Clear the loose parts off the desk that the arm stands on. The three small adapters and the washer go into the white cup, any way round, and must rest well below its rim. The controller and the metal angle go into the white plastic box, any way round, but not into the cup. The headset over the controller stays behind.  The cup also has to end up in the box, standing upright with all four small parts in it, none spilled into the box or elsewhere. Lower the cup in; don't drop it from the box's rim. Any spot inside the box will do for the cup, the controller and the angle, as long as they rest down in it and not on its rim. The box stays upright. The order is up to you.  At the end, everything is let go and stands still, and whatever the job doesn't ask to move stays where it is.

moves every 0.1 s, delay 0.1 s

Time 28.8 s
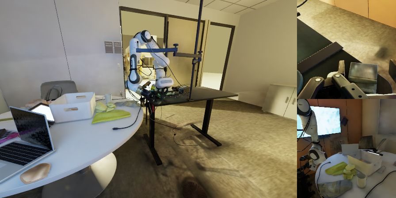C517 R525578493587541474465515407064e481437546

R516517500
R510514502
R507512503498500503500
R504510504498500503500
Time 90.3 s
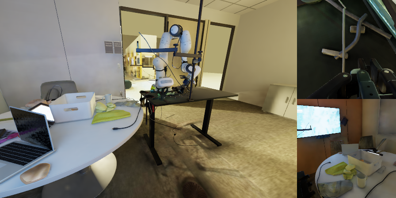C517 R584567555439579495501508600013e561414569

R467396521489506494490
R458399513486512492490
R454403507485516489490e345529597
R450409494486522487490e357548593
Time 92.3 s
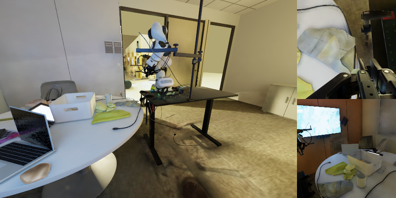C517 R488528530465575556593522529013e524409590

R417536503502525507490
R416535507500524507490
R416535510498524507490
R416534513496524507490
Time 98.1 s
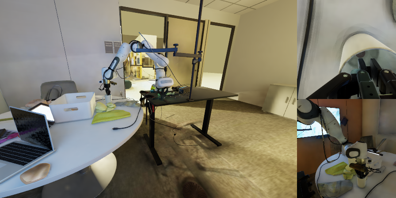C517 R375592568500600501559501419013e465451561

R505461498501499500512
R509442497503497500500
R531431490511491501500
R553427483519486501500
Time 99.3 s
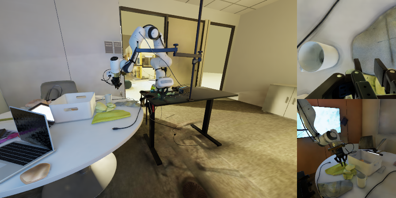C517 R416558547484584551590534473025e506421545

R586458481515475493500
R585457482513475493500
R585457483511475492500
R585457482510474492500
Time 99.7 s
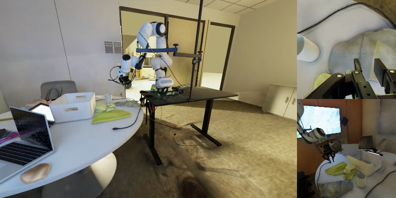C517 R437550540477577559596528500025e517414554

R584456484509473491500
R582456485508471490500
R580456489507471490500
R579457491506470490500e512496574
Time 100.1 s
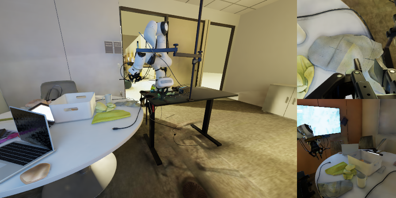C517 R465538530467573560593514533025e523409572

R580458496505471490500e510501574
R581458499505471490500
R580458504503471490500
R580459508502471490500
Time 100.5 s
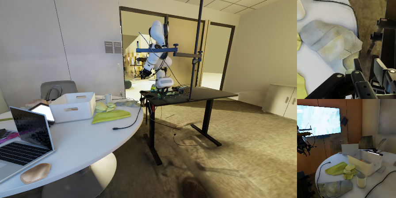C517 R490528526458574553579501561025e526409588

R579460515500471491500
R578461521499472491500
R576464528496472492500
R575467533494472492500
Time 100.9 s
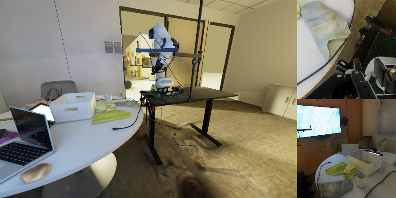C517 R516517528452578541558493581025e523413605

R573473539492471493500e455544569
R571478542490470494500e450546559
R569488544487469496500
R567496544485469498500
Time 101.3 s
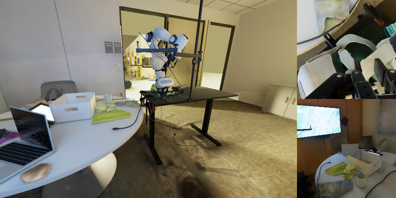C517 R541510538449584520530495595025e513421618

R565512540484468500500
R563524535483469502500
R560542524483469505500
R557554516484470507500
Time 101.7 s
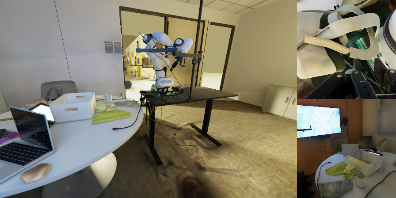C517 R562515549448584488494511599025e505425620

R550566509488470510500
R546574506492471512500
R538582503498471514500
R532586501502470515500
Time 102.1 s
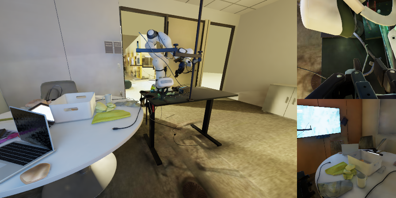C517 R577534550450577460460521589025e517417611

R523586501508471514500e618470421
R516585504513472512500e612483405
R510575506516476509500
R507566507517478507500
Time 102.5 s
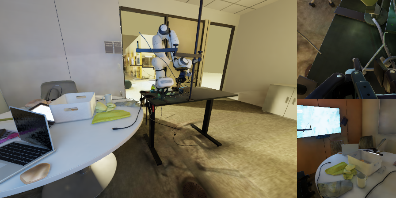C517 R581557548456574449431508572025e543410593

R504552507515483504500
R503541505513486502500
R504526502508493501500
R505514499503497499500e513507472
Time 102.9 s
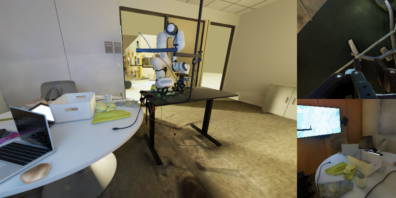C517 R580571551460579454419493558025e557411574

R506505497
R506501495498500498500
R506499494497500498500
R505499494497500498500
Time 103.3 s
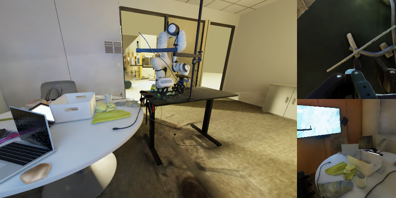C517 R581572551460580455419492558025e559412569

R504499495497500498500
R502499496
R500499498
hold
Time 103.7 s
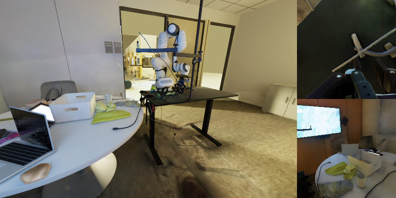C517 R582572550462580454419495558025e559412569

hold
hold
hold
hold
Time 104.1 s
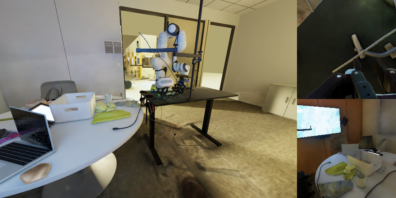C517 R582572550462580453419495558025e559412569

hold
R497504494500500502510
R494508489499500504510
R490515483499501505508
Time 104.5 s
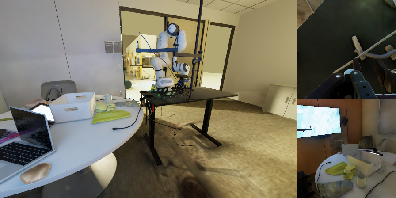C517 R582572548461578451418495557035e560413566

R487522481500502506500
R485526481501503506500
R484528483501503506500
R485527487501503505500
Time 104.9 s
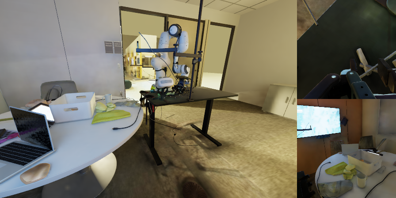C517 R578577541457575449419493558035e565417556

R487525489501502504500
R489521492501502503500
R491518494
R493512497
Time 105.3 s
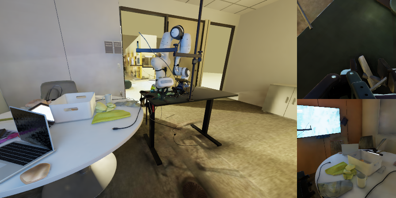C517 R575582538454574450420490559035e569422547

R495507499
R496504500
R497502500
R497501499
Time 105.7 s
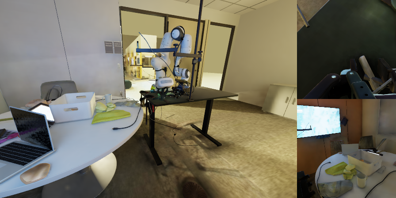C517 R575584538454574451420490559035e570424544

R497501499
R497501500
R498501501
hold
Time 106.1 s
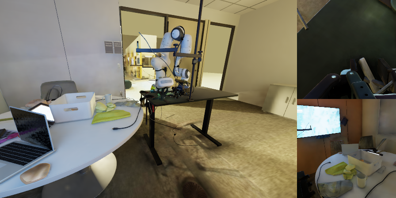C517 R574584537453573451420489560035e570424544

hold
hold
hold
hold
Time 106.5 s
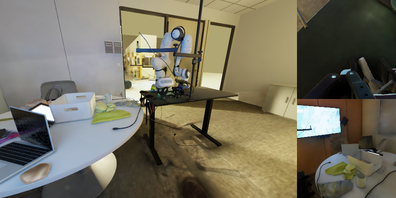C517 R574584537453573450420489559035e571425545

hold
R500500501501500499466
R500500500501500499466
R499500500501500500468
R498499500500500500478
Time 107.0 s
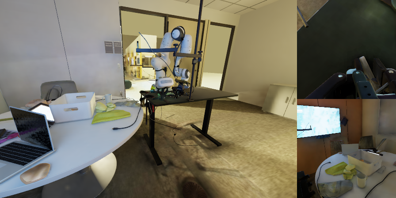C517 R574585538454574451420489559013e571425545

R498499500500500500488
R498499500500500500493
R498499500500500500493
R499499500500500500493
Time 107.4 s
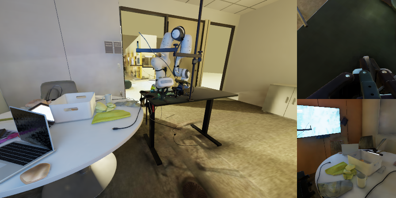C517 R574585538454574451420489559008e571424545

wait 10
R505488501498500499493
R509478503497500498493
R515457501489504493493
R518438497482506489493
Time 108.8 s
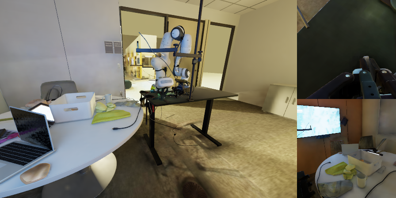C517 R575582538454574451421491560008e569422548

R520421500480510488493
R520410504480513488493
R513406516491514493493
R511405523500513496493
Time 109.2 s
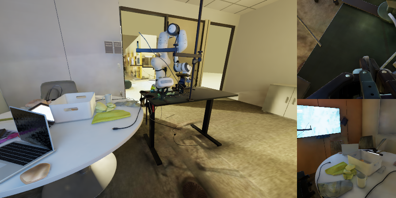C517 R580562543452571449431506572008e554412575

R499401521509513495493e374510622
R490400520517513493493
R476404513522513488493
R464410508526514485493
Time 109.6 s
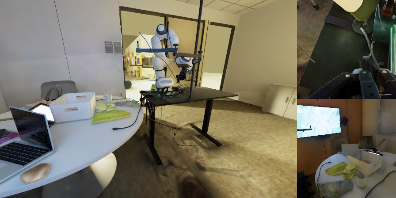C517 R578536548445576466445498583008e526413603

R450423503528515484493
R440434500529516484493
R433451495529519486493
R428461489528522488493
